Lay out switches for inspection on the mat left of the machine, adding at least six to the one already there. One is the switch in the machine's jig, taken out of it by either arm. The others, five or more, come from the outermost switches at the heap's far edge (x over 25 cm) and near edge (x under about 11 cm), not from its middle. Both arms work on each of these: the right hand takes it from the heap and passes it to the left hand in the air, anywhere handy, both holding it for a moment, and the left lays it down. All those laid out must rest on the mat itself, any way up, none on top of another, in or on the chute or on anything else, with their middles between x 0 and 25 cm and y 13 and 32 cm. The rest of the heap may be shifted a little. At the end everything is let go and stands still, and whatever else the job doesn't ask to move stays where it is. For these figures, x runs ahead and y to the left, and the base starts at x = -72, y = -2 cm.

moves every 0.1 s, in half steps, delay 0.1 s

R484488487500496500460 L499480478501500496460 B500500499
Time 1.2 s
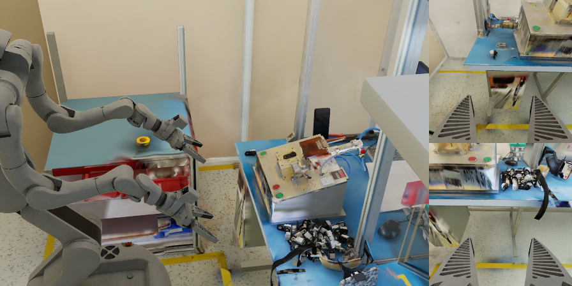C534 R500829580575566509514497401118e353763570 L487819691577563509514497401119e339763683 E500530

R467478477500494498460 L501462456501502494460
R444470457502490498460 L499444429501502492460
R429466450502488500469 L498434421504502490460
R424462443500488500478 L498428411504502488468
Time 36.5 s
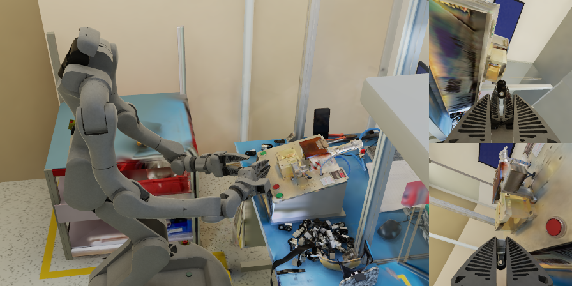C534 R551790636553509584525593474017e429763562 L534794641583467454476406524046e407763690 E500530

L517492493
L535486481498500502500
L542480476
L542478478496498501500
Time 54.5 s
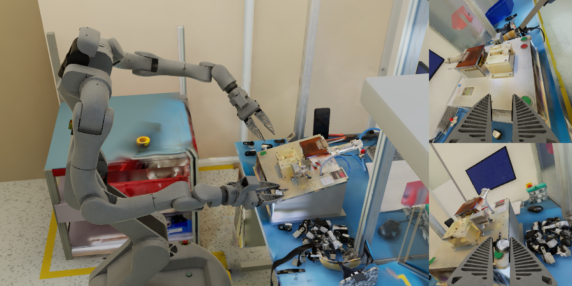C534 R559794598582529549535541416033e406765552 L554786672558556441422559479042e424719737 E500530

R461500607528446504490 L473482425525552480500
R462502612528448504490 L470486418523552481500
R469498610528448502490 L471486416523552481500
R478496590524456502490 L476486423521548481500
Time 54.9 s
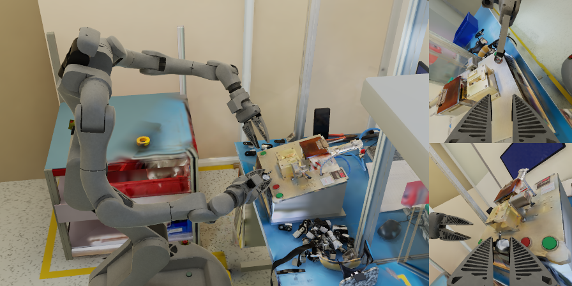C534 R546794626550516585564560451033e421763547 L546785656539563433431569524042e434716733 E500530

R489494567518466501490 L478484432519544483500
R498496536509482497490 L488488460511526492500
R507498509 L500490486503508496500
R501502504
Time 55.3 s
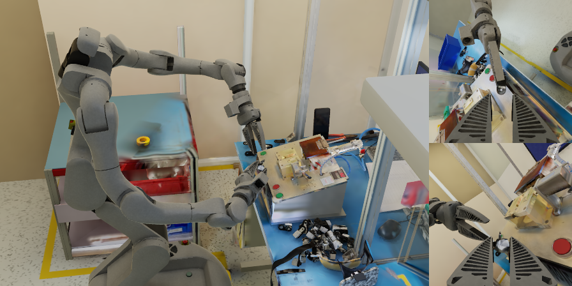C534 R545793634537508593570563467033e434761549 L543784647531566432443570542042e441715730 E500530

R497504506
R497504506
R498502502
hold
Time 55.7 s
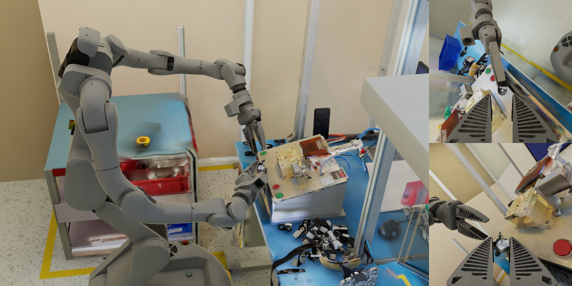C534 R545793635537508593570563467033e434761550 L543783647531566432443570542042e441715729 E500530

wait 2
L504514486499500508500
L509528471498498514500
L513524457496498510500
L514522460497498506500
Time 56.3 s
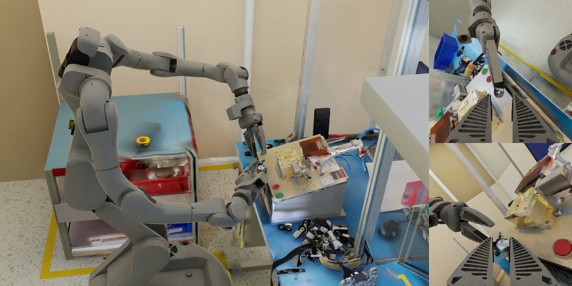C534 R545793635537508593570563467033e434761550 L544788644528568432439567542042e444715726 E500530

L513522470
L512516476
L508506485
L505500493
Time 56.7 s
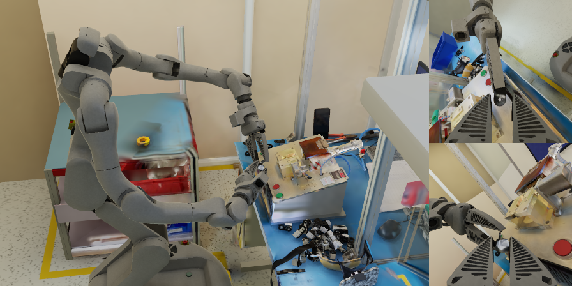C534 R545793635537508593570563467033e434761550 L545792639526568431437566541042e448717722 E500530

L504498499500500500460
L504498499500500500460
L502498498500500500477
L500498498500500500479
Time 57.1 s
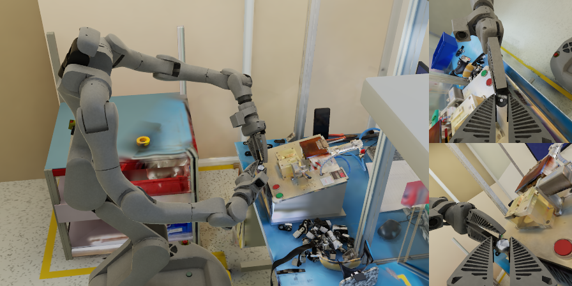C534 R545793635537508593570563467033e434761550 L546792639527567431437566541023e448717722 E500530

L500498498500500500479
L500498500500500500479
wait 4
R500500500500500502520
R500500500500500502520
R500500500502500500519
R502502500502502500505
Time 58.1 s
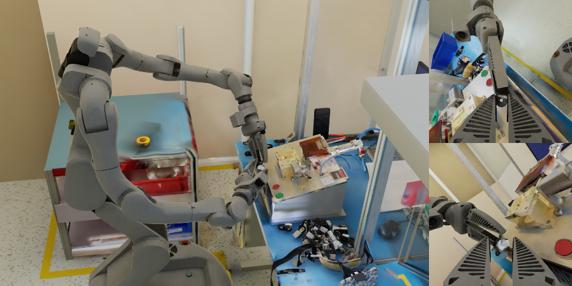C534 R544793635536508593570563467048e434761550 L546792638527568431438566541023e448717722 E500530

hold
hold
hold
R489496470
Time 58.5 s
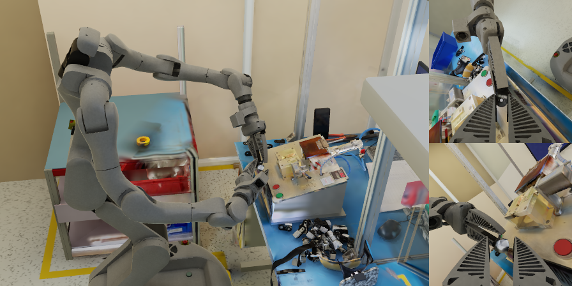C534 R545794635537508593570563467050e432761548 L546792638527568431438566541023e448717722 E500530

R477494442498500500500
R469508416477512492500 L496500524494476509490
R465518403457524487500 L493500547489454519490
R453524410450526486500 L480514566488444526490
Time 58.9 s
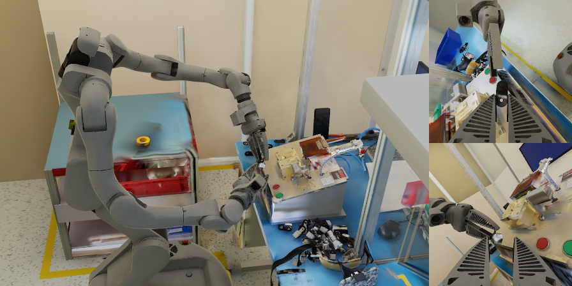C534 R544792622545515588570556455050e424761542 L547790641532566432431565532023e444718725 E500530

R451532415446528485500 L477518567485442528490
R454532416444528483500 L477518567485442528490
R456528418446528483500 L475518567485444528490
R461524423450528486500 L475516567487444528490
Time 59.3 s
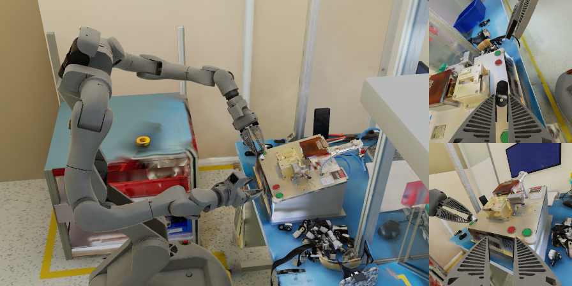C534 R538795602566537566562524425050e401758532 L545790653546566441415553493023e428722734 E500530

R465522428454526487500 L475516567487442528490
R476514460475514492500 L478516565485442528490
R483512493494502501500 L476520563485444528490
R494506499 L478524563486444526490
